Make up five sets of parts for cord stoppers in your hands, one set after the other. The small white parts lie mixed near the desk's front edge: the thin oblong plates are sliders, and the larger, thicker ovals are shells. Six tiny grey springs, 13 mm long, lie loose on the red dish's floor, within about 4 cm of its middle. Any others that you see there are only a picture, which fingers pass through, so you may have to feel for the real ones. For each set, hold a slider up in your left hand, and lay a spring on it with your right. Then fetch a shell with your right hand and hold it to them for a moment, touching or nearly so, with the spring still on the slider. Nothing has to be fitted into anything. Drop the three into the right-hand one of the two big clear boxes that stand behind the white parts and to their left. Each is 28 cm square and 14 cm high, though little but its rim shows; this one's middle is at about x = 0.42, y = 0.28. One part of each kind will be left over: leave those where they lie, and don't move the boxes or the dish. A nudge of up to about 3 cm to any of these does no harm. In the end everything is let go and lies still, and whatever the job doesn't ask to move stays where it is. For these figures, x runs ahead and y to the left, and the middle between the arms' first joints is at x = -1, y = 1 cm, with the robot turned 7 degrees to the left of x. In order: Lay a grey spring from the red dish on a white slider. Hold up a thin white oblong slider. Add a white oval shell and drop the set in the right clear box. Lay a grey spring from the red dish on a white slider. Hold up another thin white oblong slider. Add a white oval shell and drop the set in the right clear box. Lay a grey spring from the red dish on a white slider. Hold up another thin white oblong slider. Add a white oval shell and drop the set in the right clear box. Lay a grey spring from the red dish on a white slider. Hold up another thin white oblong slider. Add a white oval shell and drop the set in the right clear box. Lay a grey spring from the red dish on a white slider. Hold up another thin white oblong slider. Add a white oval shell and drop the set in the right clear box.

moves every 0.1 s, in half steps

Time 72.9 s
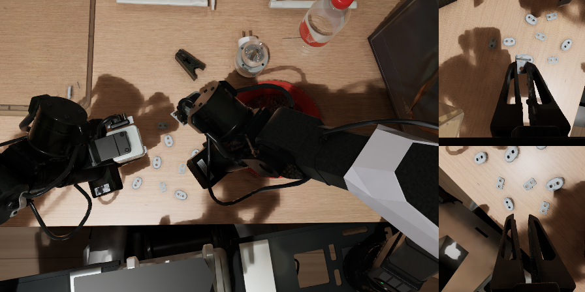C581 R506691266457590489568540561012 L483682272563575519529500404008

R499522462527476494507 L414474507500504500500
R499524462527476494505 L412478508500504500500
R497526463527476495506 L414478509500504500500
R497526463527476497500 L412478510500502502500
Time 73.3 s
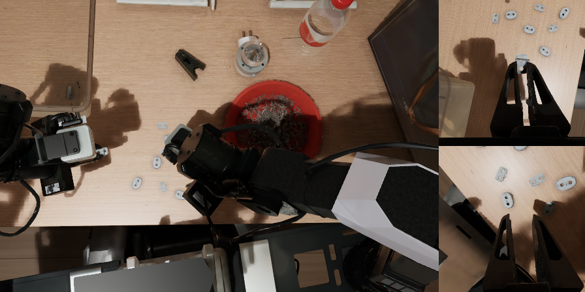C581 R505696260461592501558524578020 L468678271565575513520500402008

R494532467526478499500 L414478511500502502500
R494532473524480499500 L420478510500502502500
R498526482514486498500 L442486508
R498524486512488500500 L453486508500498500500
